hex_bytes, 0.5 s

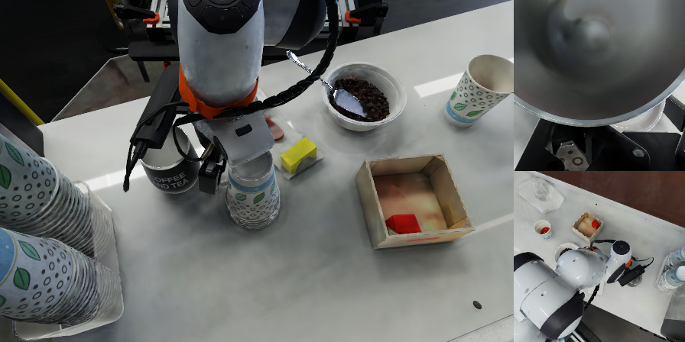R -74 523 279, -12 99 2, 24 1 97, 80. Camera 532, -1 89 46, 100 2 0

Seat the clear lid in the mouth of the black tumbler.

7F98357C280A7F78014C4
